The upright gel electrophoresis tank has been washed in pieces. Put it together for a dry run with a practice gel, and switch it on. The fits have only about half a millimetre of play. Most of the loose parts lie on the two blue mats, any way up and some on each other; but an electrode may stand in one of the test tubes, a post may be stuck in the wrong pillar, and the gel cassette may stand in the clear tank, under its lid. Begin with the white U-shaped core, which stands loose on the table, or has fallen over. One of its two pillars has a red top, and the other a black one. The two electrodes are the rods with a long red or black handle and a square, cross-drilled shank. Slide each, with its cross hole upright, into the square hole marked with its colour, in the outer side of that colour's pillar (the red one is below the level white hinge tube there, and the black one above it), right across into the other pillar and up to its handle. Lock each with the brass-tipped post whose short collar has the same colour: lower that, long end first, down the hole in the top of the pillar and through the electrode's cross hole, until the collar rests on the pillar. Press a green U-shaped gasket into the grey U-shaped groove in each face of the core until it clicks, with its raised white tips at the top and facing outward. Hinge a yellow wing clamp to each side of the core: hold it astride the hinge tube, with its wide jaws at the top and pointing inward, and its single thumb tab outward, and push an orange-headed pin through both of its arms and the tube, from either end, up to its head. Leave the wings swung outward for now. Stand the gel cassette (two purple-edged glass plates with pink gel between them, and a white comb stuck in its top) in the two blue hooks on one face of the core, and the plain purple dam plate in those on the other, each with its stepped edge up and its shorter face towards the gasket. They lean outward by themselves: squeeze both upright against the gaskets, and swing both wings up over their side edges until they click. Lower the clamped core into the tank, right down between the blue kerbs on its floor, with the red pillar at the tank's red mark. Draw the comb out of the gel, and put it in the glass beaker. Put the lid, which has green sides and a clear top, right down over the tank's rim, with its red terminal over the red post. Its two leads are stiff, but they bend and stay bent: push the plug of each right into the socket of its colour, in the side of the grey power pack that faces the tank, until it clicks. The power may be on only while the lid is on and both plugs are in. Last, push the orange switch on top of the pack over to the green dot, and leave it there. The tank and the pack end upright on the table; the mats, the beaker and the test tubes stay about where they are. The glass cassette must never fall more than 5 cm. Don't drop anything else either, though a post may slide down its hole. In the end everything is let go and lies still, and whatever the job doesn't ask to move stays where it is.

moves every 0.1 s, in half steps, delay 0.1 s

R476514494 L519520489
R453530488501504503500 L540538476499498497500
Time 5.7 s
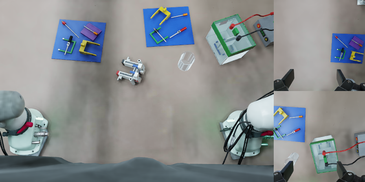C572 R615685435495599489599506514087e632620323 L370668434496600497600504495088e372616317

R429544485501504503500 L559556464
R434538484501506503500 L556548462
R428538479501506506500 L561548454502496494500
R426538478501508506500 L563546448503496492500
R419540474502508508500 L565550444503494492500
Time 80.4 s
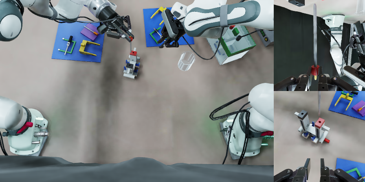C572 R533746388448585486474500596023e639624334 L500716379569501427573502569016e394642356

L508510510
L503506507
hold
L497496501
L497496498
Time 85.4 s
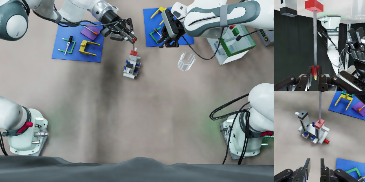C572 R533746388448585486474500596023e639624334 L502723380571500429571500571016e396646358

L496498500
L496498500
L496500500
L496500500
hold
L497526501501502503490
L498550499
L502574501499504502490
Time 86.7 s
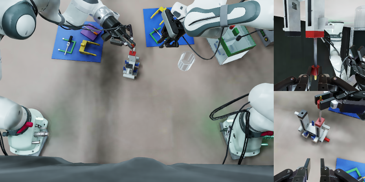C572 R533746388448585486474500596023e639624334 L501737380568500426574502567016e398655364

L512550500
L510544499
L510538499504502500490
L508534498
L508534498
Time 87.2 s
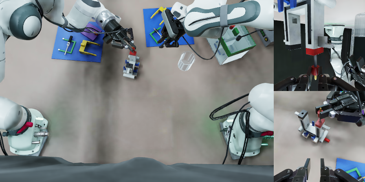C572 R533746388448585486474500596023e639624334 L501743380566499425575502566016e400661367

L508528498
L508530498
L507532500
L507530500
L508526498
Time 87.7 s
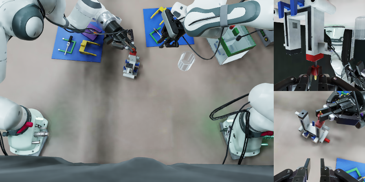C572 R533746388448585486474500596023e639624334 L501746380566499425575502566016e400663367

L507520497
L507516497
L507514497
L507514497
L507514497
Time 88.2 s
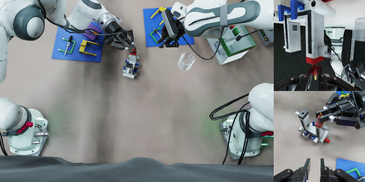C572 R533746388448585486474500596023e639624334 L501748380566500425575502566016e401664368

L506510499
L506506499
hold
hold
hold
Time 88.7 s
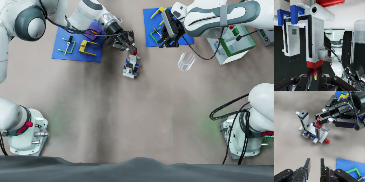C572 R533746388448585486474500596023e639624334 L502749380566501425575501566016e401664368

L500498500498500499514
L500498500498500499510
L500498500498500499510
hold
L501496503
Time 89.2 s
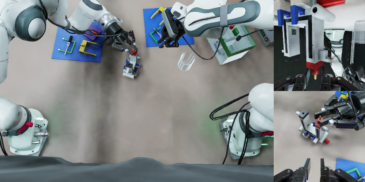C572 R533746388448585486474500596023e639624334 L502750380566501425575501566026e402665368

L501494503
L501494503
L499494502
L499494502
L498496499
L498496499
hold
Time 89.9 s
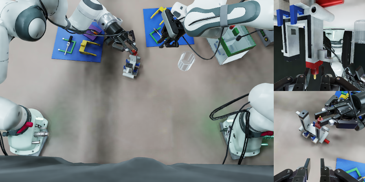C572 R533746388448585486474500596023e639624334 L502749380566501425575500566025e401665368

hold
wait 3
L483498520500498500506
L467498540500498500506
L454482553500498500506
L448470559
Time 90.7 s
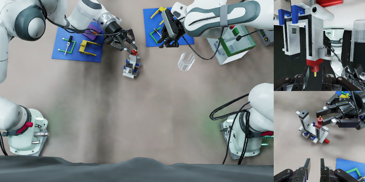C572 R533746388448585486474500596023e639624334 L501749382566500425575500566031e400665368

L461440542
L476418523
L491432503501504506500
L498452492503504507500
L499474487503504507500
